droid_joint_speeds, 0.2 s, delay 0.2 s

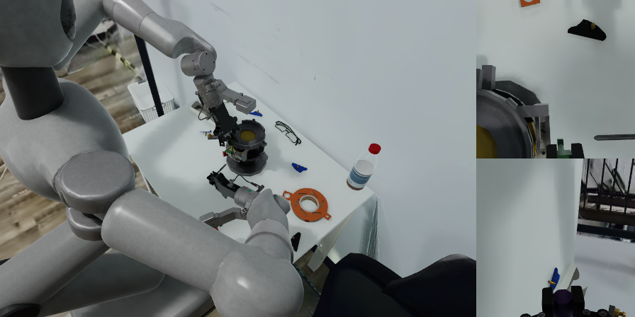R joints 77 63 -121 -95 -63 -38 -40, 290 -104 111, -12 92 -38, -10 37 93, 14. L joints -106 21 114 -98 -99 43 -4, 398 -69 194, 12 -43 -89, -96 -27 0, 11. Camera 21 -565 878, 39 49 -78, 78 -63 0

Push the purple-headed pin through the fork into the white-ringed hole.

[0.00, 0.00, 0.00, 0.00, 0.00, 0.00, 0.00, 1.00, 0.00, 0.00, 0.02, 0.05, 0.05, -0.01, -0.07, 1.00]
